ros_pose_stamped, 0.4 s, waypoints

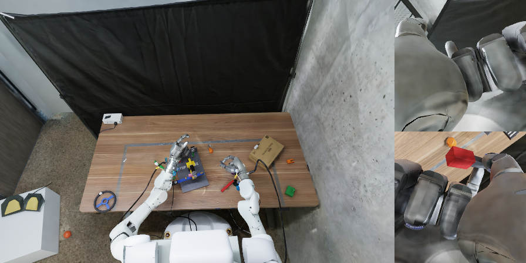R 494 -150 203, 35 72 -60, -77 59 25, 6, tips -36 -156 227, -36 -169 228, -13 -144 130, 6 -146 130, 25 -150 123. L 574 44 339, 9 -74 67, 95 -15 -29, 35, tips -37 141 236, -38 184 236, -12 143 138, 9 144 134, 28 149 125. Camera -86 2 1391, 56 -1 -83, -4 -100 -2
right_pose: {position: {x: 0.4941, y: -0.1497, z: 0.2031}, orientation: {x: -0.348, y: 0.825, z: 0.292, w: 0.336}}
right_gripper: {position: 0.0059}
right_thumb: {thumb_x: -0.0357, thumb_y: -0.1560, thumb_z: 0.2270}
right_index: {index_x: -0.0357, index_y: -0.1685, index_z: 0.2282}
right_middle: {middle_x: -0.0133, middle_y: -0.1442, middle_z: 0.1304}
right_ring: {ring_x: 0.0060, ring_y: -0.1457, ring_z: 0.1301}
right_little: {little_x: 0.0247, little_y: -0.1505, little_z: 0.1227}
left_pose: {position: {x: 0.5741, y: 0.0436, z: 0.3385}, orientation: {x: 0.205, y: 0.353, z: -0.730, w: 0.548}}
left_gripper: {position: 0.0352}
left_thumb: {thumb_x: -0.0374, thumb_y: 0.1410, thumb_z: 0.2359}
left_index: {index_x: -0.0375, index_y: 0.1842, index_z: 0.2357}
left_middle: {middle_x: -0.0121, middle_y: 0.1430, middle_z: 0.1380}
left_ring: {ring_x: 0.0086, ring_y: 0.1439, ring_z: 0.1336}
left_little: {little_x: 0.0284, little_y: 0.1494, little_z: 0.1254}

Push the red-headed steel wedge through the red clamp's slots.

right_pose: {position: {x: 0.5497, y: -0.0456, z: 0.3188}, orientation: {x: -0.390, y: 0.728, z: 0.417, w: 0.379}}
right_gripper: {position: 0.0000}
right_thumb: {thumb_x: -0.0357, thumb_y: -0.1559, thumb_z: 0.2270}
right_index: {index_x: -0.0356, index_y: -0.1685, index_z: 0.2281}
left_pose: {position: {x: 0.5740, y: 0.0437, z: 0.3387}, orientation: {x: 0.205, y: 0.353, z: -0.730, w: 0.549}}
left_gripper: {position: 0.0336}
left_ring: {ring_x: 0.0087, ring_y: 0.1438, ring_z: 0.1337}
left_little: {little_x: 0.0283, little_y: 0.1495, little_z: 0.1253}
